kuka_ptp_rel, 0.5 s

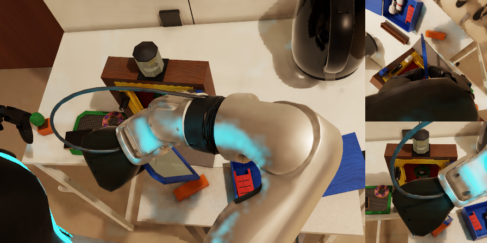R joints -113 -47 100 -22 -30 -27 -4, 213 17 190, 40 -16 -90, -62 68 -40, 5, tips -29 79 123, -24 91 119, -56 44 54. L joints -25 117 -62 -5 -25 -32 5, 211 268 169, -15 -32 -94, 92 -40 -1, 28, tips 7 67 131, 3 101 134, 43 41 59. Camera 22 -196 708, 44 27 -86, 21 -96 -20

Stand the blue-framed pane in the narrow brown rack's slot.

R: PTP_REL {A1 3.23, A2 -8.61, A3 -2.40, A4 -15.06, A5 5.11, A6 22.57, A7 14.44}
R: GRIP(0.0)
L: GRIP(34.2)
